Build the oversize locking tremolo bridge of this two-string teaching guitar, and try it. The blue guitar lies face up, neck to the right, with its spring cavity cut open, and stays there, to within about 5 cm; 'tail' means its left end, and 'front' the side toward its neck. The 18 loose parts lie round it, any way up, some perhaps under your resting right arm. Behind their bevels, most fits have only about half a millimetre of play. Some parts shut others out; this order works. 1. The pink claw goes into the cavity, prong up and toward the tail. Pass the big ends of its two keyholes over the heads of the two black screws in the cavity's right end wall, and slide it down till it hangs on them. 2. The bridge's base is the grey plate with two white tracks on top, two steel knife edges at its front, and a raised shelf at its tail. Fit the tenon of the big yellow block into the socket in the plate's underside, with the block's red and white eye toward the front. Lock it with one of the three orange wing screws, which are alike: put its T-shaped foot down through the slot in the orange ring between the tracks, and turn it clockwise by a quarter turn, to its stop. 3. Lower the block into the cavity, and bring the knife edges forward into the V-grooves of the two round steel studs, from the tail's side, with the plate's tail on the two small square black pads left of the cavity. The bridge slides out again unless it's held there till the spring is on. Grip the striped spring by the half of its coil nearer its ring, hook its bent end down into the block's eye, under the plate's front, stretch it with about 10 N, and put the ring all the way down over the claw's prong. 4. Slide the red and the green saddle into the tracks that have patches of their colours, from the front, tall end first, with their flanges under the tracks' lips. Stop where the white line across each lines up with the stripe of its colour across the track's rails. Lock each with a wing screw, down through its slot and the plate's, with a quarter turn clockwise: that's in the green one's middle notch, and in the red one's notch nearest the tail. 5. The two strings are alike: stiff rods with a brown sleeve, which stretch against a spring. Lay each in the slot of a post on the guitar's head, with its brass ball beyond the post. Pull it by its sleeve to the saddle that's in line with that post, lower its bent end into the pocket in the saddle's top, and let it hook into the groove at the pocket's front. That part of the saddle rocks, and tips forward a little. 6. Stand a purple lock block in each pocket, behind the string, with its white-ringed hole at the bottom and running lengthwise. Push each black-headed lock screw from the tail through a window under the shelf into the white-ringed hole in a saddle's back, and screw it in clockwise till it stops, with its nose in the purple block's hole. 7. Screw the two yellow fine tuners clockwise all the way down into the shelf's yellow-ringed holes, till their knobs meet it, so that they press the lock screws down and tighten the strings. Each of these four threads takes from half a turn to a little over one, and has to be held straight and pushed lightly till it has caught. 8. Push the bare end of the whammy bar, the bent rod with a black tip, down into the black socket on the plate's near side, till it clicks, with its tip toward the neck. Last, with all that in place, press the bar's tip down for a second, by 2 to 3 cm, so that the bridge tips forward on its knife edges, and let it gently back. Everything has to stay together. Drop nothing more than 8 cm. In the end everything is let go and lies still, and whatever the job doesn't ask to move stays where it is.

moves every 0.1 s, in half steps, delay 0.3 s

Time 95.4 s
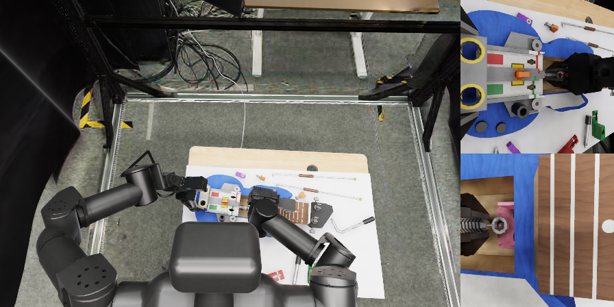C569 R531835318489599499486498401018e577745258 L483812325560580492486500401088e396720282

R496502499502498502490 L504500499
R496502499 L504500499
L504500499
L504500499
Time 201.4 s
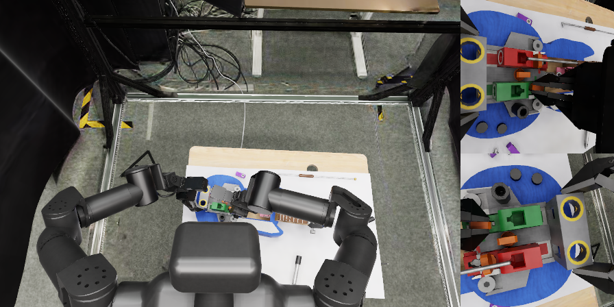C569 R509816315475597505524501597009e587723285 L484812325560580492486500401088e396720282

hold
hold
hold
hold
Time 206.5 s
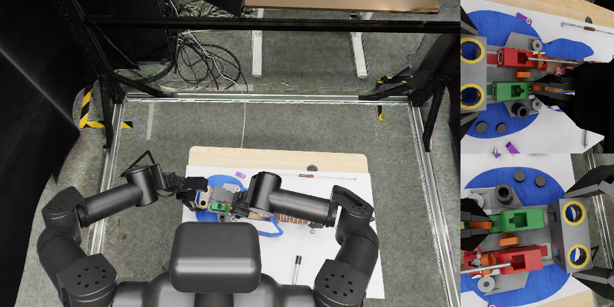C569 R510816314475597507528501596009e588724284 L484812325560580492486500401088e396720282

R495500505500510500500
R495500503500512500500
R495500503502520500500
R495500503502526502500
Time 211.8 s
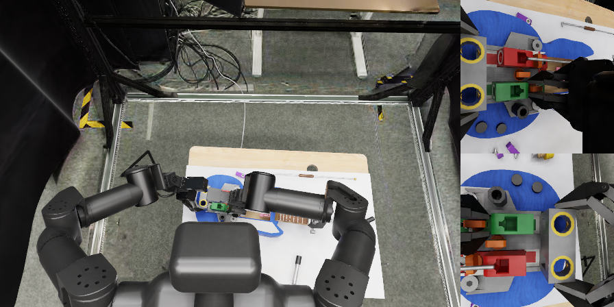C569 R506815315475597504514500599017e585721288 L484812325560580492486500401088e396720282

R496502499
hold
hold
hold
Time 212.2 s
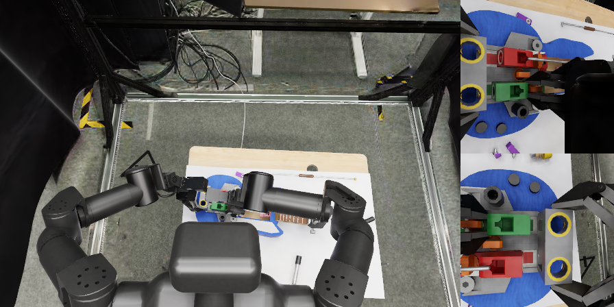C569 R505816315475597504514500599017e584722288 L484812325560580492486500401088e396720282

R498500500
R496500501
R496500501
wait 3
R507500497
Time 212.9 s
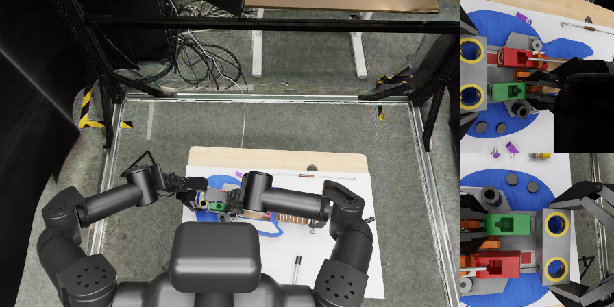C569 R505816315475597504514500599017e583722288 L484812325560580492486500401088e396720282

R513500497
R517502497
R517502497
R517500497
R517500497
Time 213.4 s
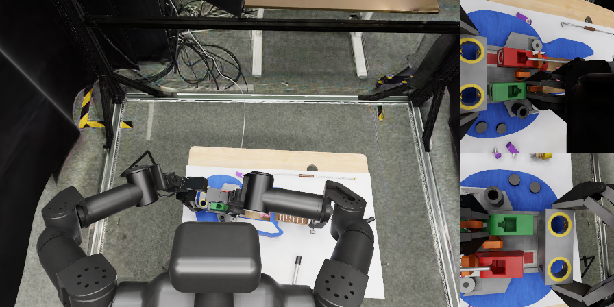C569 R507816315475597504514500599017e585722288 L484812325560580492486500401088e396720282

R512500501
R506498501
hold
hold
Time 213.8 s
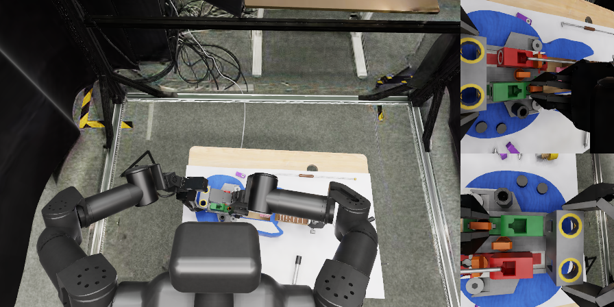C569 R509816314475597503514500599017e587721287 L484812325560580492486500401088e396720282

hold
hold
hold
hold
hold
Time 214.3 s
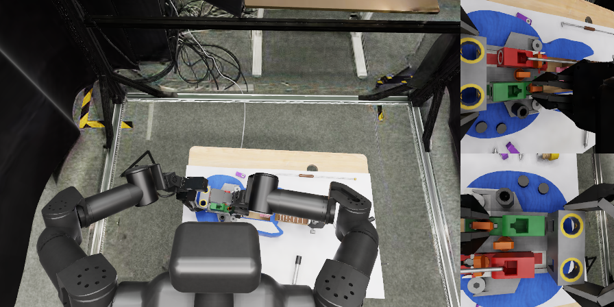C569 R509816314475597503514500599017e587721287 L484812325560580492486500401088e396720282

R500500500500500500495
R500500500500500500495
R500500500500500500493
R500500500500500500494
R500500500500500500495
R500500500500500500495
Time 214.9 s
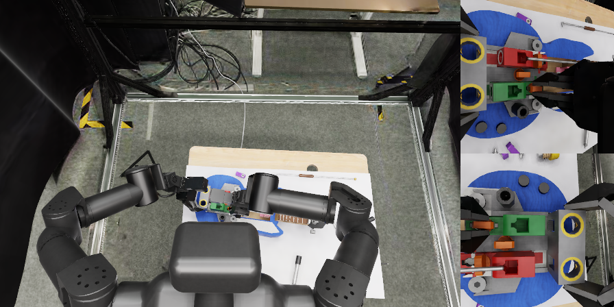C569 R510816314475597503514500599012e587721287 L484812325560580492486500401088e396720282

R500500500500500500495
R500500500500500500495
R500500498500506500505
R500500498500512500500
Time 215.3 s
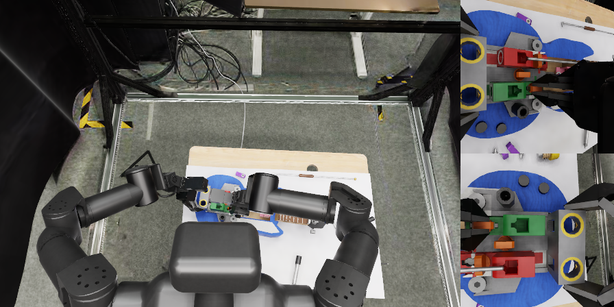C569 R510816314475597503514500599009e587721287 L484812325560580492486500401088e396720282

R501502496500520500500
R499502494500524500500
R499502494500518502500
R499500494500512502500
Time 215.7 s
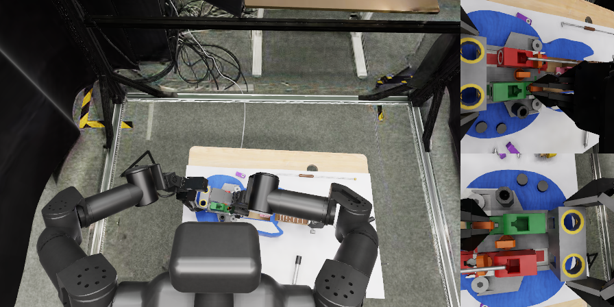C569 R510816314476597506522500598009e587723285 L484812325560580492486500401088e396720282

R505500495500510500500
R505502495500510500500
R505502495498510500500
R507502495498510500500
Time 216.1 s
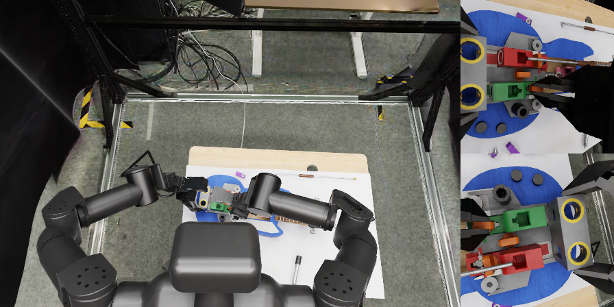C569 R510816314476597509532499595009e588726281 L484812325560580492486500401088e396720282

R507502495498518500500
R504502493498526500500
R501502494498540500500
R500500500500500500500
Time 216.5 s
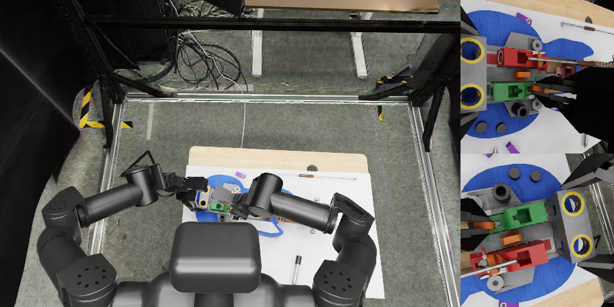C569 R510816314476596512541499591009e588729278 L484812325560580492486500401088e396720282

R500500500500500500500
R503496503502510498500
R502498500500506500500
R500500498498518500500
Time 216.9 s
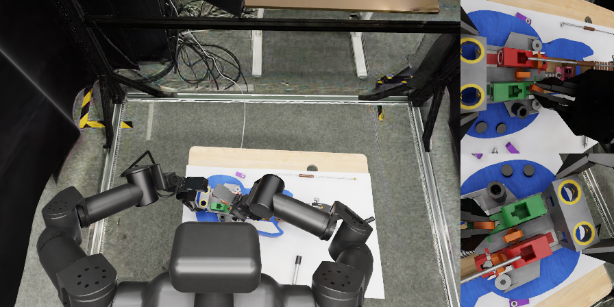C569 R510816313478597514550499587009e587732274 L484812325560579492486500401088e396720282

R498500498496534501500
R497500497495556503500
R494502501498572502500
R492502498498584502500e446554409
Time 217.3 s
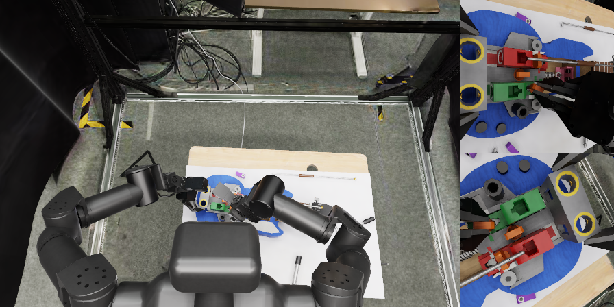C569 R511816313480597516562499578009e583737268 L484812325560579492486500401088e396720282

R490502498499590504500e444542408
R494502499500584502500
R496502499500578502500
R496502499500562502500
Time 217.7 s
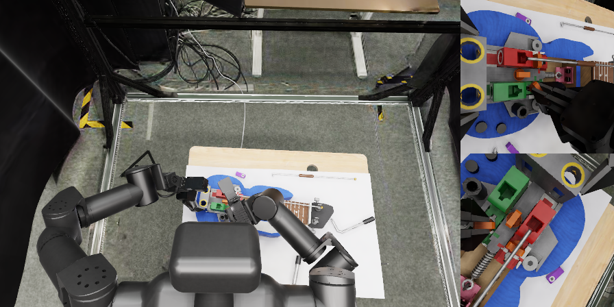C569 R510816313492597524594499533009e573747253 L484812325560579492486500401088e396720282

R496502499500548502500
R498500502500536502500e483504482
R498500502500528502500e495500493
R500500502500512500500
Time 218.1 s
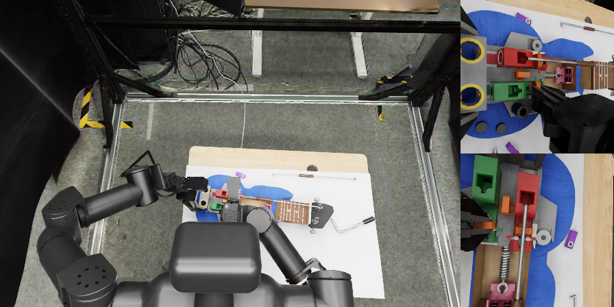C569 R509816313503597525600499491009e564751241 L484812325560579492486500401088e396720282

R500500500500500500500
hold
hold
hold
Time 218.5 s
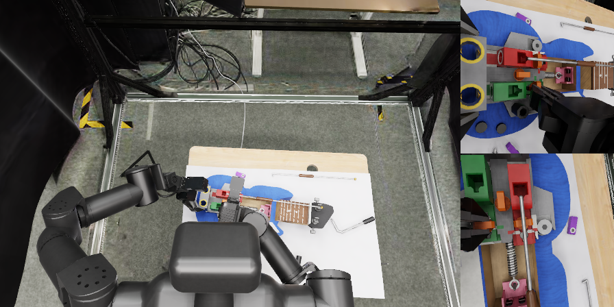C569 R509816313506597524597500477010e562751239 L484812325560579492486500401088e396720282

hold
R500500500500502500514
hold
hold
R498500500500500500492
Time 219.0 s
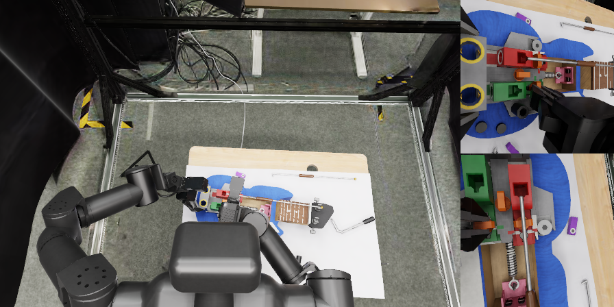C569 R509816313506597525597500477013e562751239 L484812325560579492486500401088e396720282

R498500500500500500490
R500500498500500500493
hold
hold
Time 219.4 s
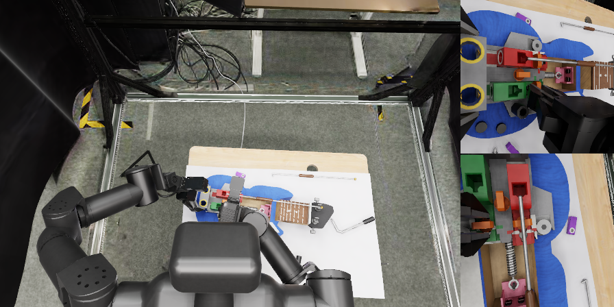C569 R509815313506597525597500476017e562751239 L484812325560579492486500401088e396720282

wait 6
R499484496
R500466492
R520450502500510502500
R544444514501522504500
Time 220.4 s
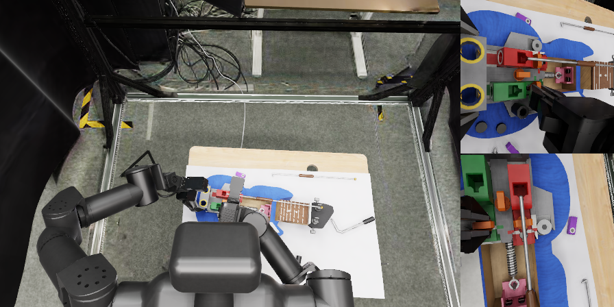C569 R509814312506597525597500476013e563751238 L484812325560579492486500401088e396720282

R576452535502536511500e546494498
R597464545501544515500e556490504
R613472557502546511500
R609474556502548511500
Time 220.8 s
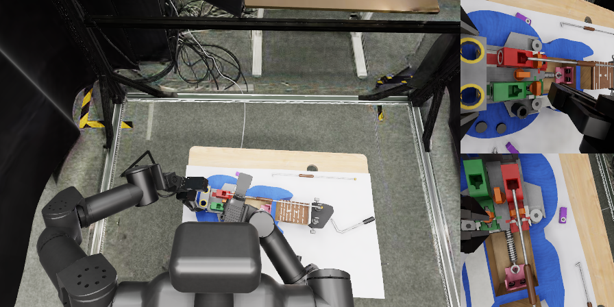C569 R515805314506597524594503465013e565751236 L484812325560579492486500401088e396720282

R611486555499550512528
R609496554499550512528e534490515
R607522554499548512519e535490520
R603540553500544510505
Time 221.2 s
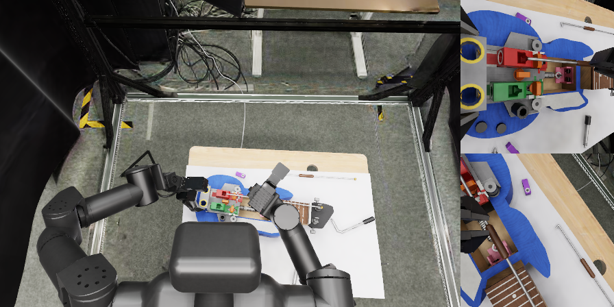C569 R539799326504597522573512433022e573749237 L484812325560579492486500401088e396720282

R598554548500544510500
R594558549500544510500
R592560548498544510500e507492544
R591558550499544512500e509490555
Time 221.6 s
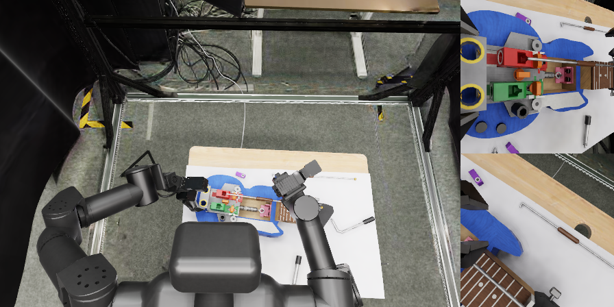C569 R560807336503598521545518413041e577748241 L484812325560579492486500401088e396720282

R595558551500542510500
R593558551498542510500
R568544543498534508500
R550528535501526506500
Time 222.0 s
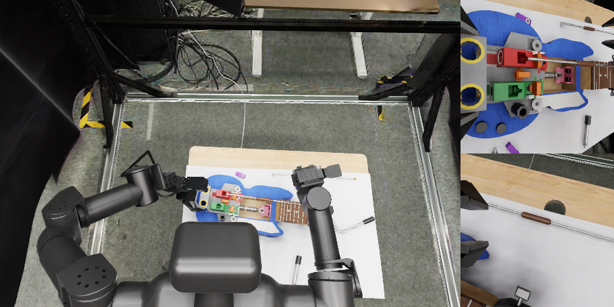C569 R580820345502598520514519403041e577746250 L484812325560579492486500401088e396720282

R522512521501512504500
R504502509
R497498505
R497498503
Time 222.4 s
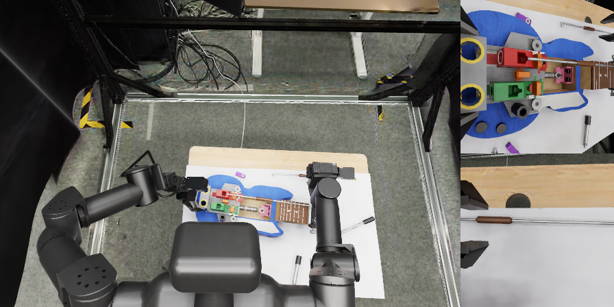C569 R591827351502598519496519402041e577744260 L484812325560579492486500401088e396720282

R495498503
R495498503
R497498503
R497500503
R497500503
R495498503
R495498503
R495498503
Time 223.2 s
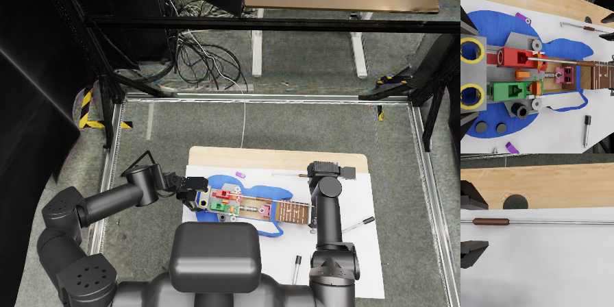C569 R591827352502598519495519402041e577743262 L484812325560579492486500401088e396720282

R496500501
R496500501
R496500501
R496500501
R496500501
R498500502
R498500502
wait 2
R498512508500502502491
R497524514500502502491
R495528515500500502483
R497528514500500500488
R499524512498500500493
R498518510
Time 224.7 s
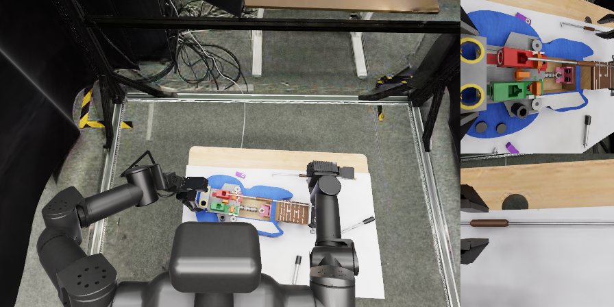C569 R591831353500598519494519402031e576742264 L484812325560579492486500401088e396720282

R498512510
R499512506
R499512504
R501512504
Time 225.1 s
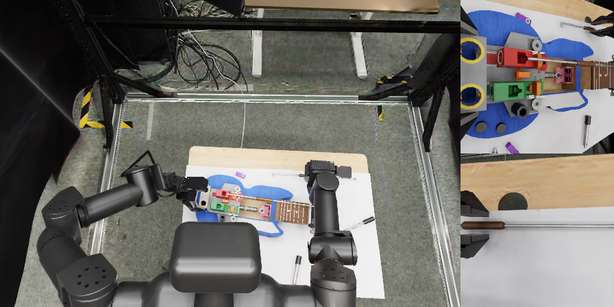C569 R590836355500598518494518402023e575739271 L484812325560579492486500401088e396720282

R499514504
R499508504
R500502502500500500477
R500500500500500500477
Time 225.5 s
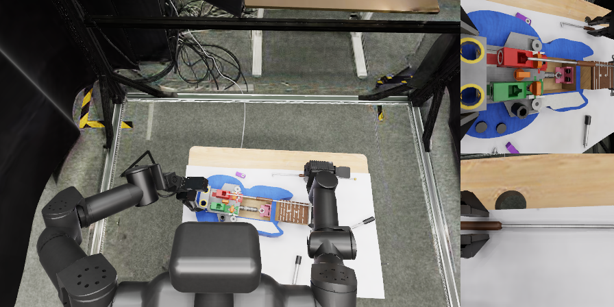C569 R590839356500598518494518402023e574738274 L484812325560579492486500401088e396720282

R500500500500500500488
R500500500500500500488
R500500500500500500488
hold
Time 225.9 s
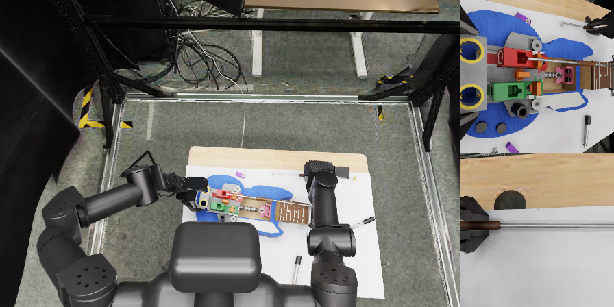C569 R590839356500598518494518402012e574738274 L484812325560579492486500401088e396720282

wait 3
R500480500
R500462500
R487444483515502497490
R473434464526504495490
R456438439531502497490
R448440436533502497490
R448442438534502495490
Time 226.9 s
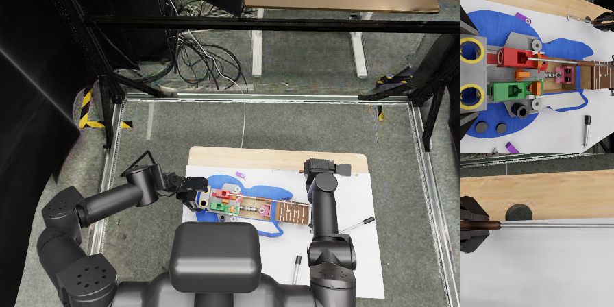C569 R587827355502596528493528404012e574744260 L484812325560579492486500401088e396720282

R446442439534502495490e500502377
R446446439533502497490e506492387
R444450439531500497490
R446456439531502497490
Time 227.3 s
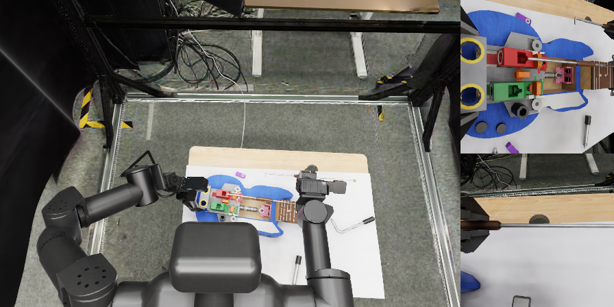C569 R577812346506585553492553416012e570749233 L484812325560579492486500401088e396720282

R443460441533502499490e493476410
R444472439531502498490e502472423
R443482441531500497490
R441490440531500497490
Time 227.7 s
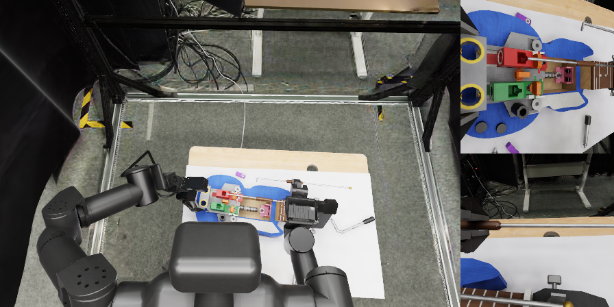C569 R566801336510567573493574433012e568747213 L484812325560579492486500401088e396720282

R444496439531500498490e488478450
R445508441531500498490e495482466
R445516443529500496490
R443528443529500498490
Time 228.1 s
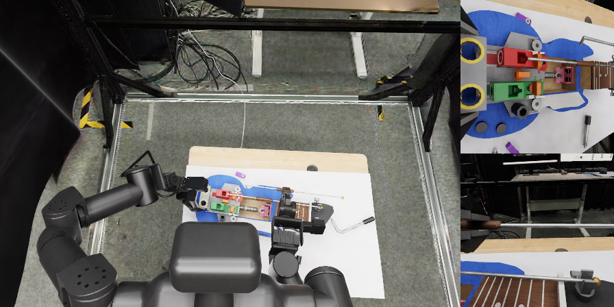C569 R556795326512545589495589456012e565742201 L484812325560579492486500401088e396720282

R445536443531500498490e475504503
R457536454523500499490e491510514
R463524472517498497490
R484522490509500498490
